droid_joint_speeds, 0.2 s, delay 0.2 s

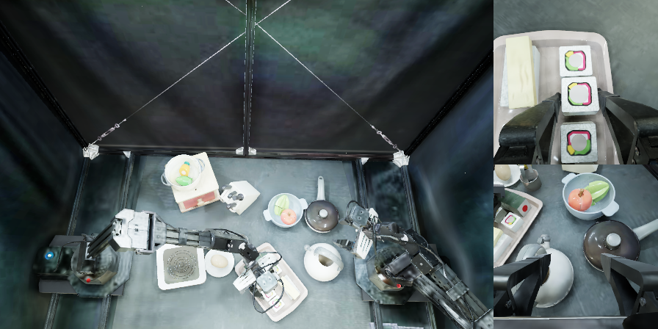R joints -57 -64 72 35 47 -46, 99 -297 137, 26 66 -70, 91 -42 -6, 59. L joints 5 33 2 -56 41 93, -72 -79 29, -52 -43 -74, -64 77 0, 36. Camera -222 1 1247, 44 0 -90, 2 -100 2

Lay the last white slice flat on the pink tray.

[0.00, 0.00, 0.00, -0.01, 0.00, 0.01, 0.18, 0.00, 0.00, 0.01, 0.00, 0.00, 0.01, 0.13]
